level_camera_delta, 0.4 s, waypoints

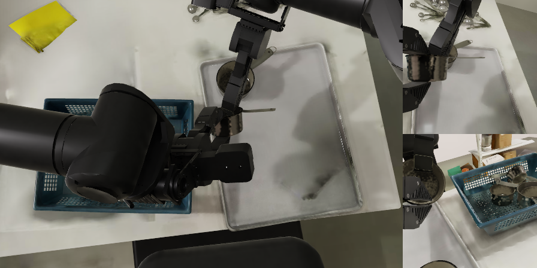R 30 726 195, -26 61 -75, 33 79 52, 6. L 10 690 150, 33 78 54, 15 52 -84, 42. Camera 862, -4 98 19, 100 4 0

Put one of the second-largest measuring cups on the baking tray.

R500500500500500500494 L500501500500500500520
